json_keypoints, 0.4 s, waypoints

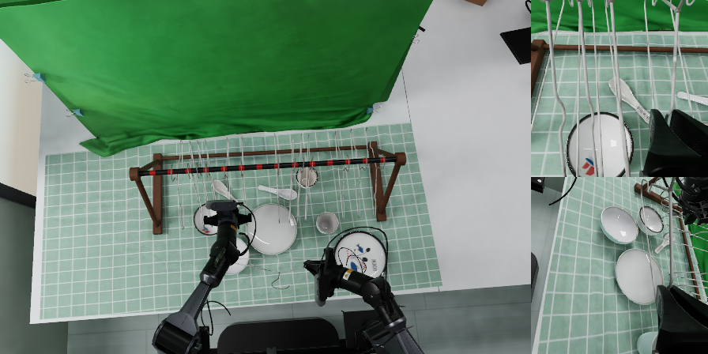R 216 -90 230, 37 68 -64, 87 0 50, 2. L 420 141 164, 70 -1 -71, -1 -100 1, 14. Camera 165 41 1524, 24 -2 -97, -7 -100 0
{"right": {"points": [171.8, -171.4, 306.2, 206.1, -90.0, 224.3, 225.5, -90.0, 235.3]}, "left": {"points": [335.4, 142.6, 249.0, 419.5, 124.3, 163.7, 419.8, 158.0, 163.4]}}

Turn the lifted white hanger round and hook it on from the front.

{"right": {"points": [172.1, -171.6, 306.2, 207.2, -90.1, 224.8, 224.6, -90.1, 234.7]}, "left": {"points": [302.1, 143.9, 283.9, 387.7, 122.3, 200.7, 392.0, 156.5, 203.4]}}
